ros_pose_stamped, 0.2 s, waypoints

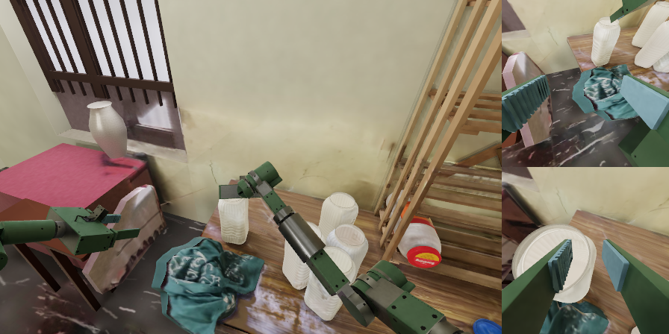R 808 30 240, 75 5 -66, 6 -100 -1, 36. L 589 351 308, 64 -45 -62, -58 -82 1, 86. Base. Camera 133 1 806, 83 0 -56, 0 -100 -1
right_pose: {position: {x: 0.8076, y: 0.0297, z: 0.2405}, orientation: {x: -0.912, y: -0.026, z: -0.409, w: 0.017}}
right_gripper: {position: 0.0362}
left_pose: {position: {x: 0.5892, y: 0.3506, z: 0.3083}, orientation: {x: 0.858, y: -0.271, z: 0.414, w: 0.134}}
left_gripper: {position: 0.0860}
base: {forward: 0.0000, left: 0.0000, turn_left: 0.000}

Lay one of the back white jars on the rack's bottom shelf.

right_pose: {position: {x: 0.8079, y: 0.0304, z: 0.2377}, orientation: {x: -0.911, y: -0.026, z: -0.411, w: 0.018}}
right_gripper: {position: 0.0357}
left_pose: {position: {x: 0.5890, y: 0.3504, z: 0.3080}, orientation: {x: 0.859, y: -0.271, z: 0.414, w: 0.135}}
base: {forward: -0.0001, left: 0.0000, turn_left: 0.000}
